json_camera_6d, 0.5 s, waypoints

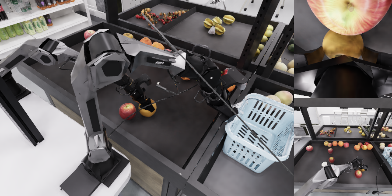R 252 38 637, 49 50 71, -31 -66 68, 86. L 5 30 878, 58 59 56, -35 -44 83, 85. Camera 700, 0 -71 -70
{"right": {"position": [0.252, 0.038, 0.637], "rotation": [-0.816, 0.553, 0.166, -0.312, -0.664, 0.680], "gripper": 0.086}, "left": {"position": [0.005, 0.030, 0.878], "rotation": [-0.736, 0.675, 0.049, -0.349, -0.440, 0.827], "gripper": 0.085}}

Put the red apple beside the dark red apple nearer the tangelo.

{"right": {"position": [0.252, 0.038, 0.637], "rotation": [-0.816, 0.554, 0.167, -0.312, -0.664, 0.680], "gripper": 0.085}, "left": {"position": [-0.030, 0.011, 0.848], "rotation": [-0.844, 0.522, 0.121, -0.243, -0.573, 0.783], "gripper": 0.086}}
